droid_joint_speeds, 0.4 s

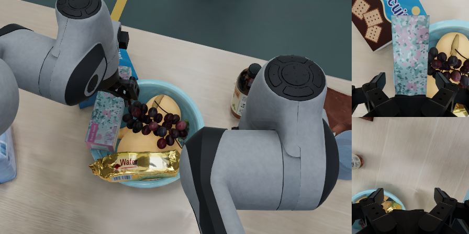R joints 12 -17 9 -141 3 124 44, 409 -86 262, 0 0 -100, -94 -35 0, 85. L joints 15 3 -15 -138 1 140 -57, 490 250 146, -1 0 -100, 19 -98 0, 85. Camera 122 -48 1037, 39 14 -91, 35 -94 0

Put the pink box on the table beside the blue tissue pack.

[0.00, 0.00, 0.00, 0.00, 0.00, 0.00, 0.00, 0.00, 0.00, 0.05, 0.00, -0.03, 0.02, 0.07, -0.02, 0.00]
